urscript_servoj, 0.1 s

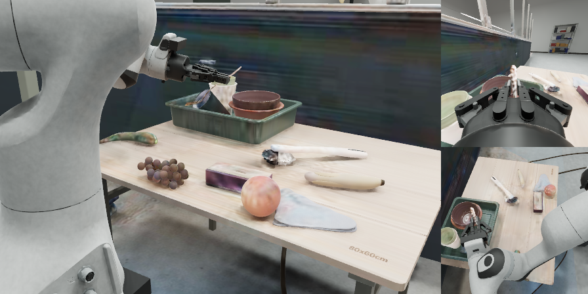R joints 44 63 -17 -65 -59 93 81, 706 174 155, 33 -92 -20, -94 -33 0, 14. Camera -266 -377 363, 81 47 -35, 50 -87 0
servoj([0.7663, 1.1032, -0.3027, -1.1388, -1.0231, 1.6221, 1.4186])
rq_move(214)

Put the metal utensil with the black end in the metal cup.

servoj([0.7693, 1.0935, -0.3060, -1.1503, -1.0262, 1.6148, 1.4116])
rq_move(254)
